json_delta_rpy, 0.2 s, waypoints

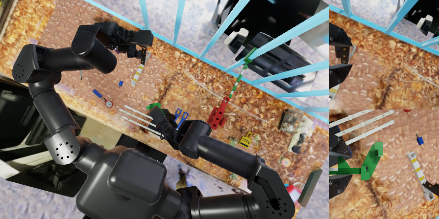R 253 27 156, 18 37 -91, 92 -40 2, 34. L 468 254 234, 24 -24 -94, -90 -42 -12, 34. Camera 295 32 996, -1 -1 -100, 52 -86 0

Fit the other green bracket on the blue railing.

{"right": {"position": {"x": 15.4, "y": 4.1, "z": 10.1}, "rotation": {"roll": 2.1, "pitch": -0.4, "yaw": -4.6}, "grip": 0.00}, "left": {"position": {"x": -4.9, "y": -3.5, "z": 0.1}, "rotation": {"roll": -2.8, "pitch": -1.1, "yaw": 2.5}}}
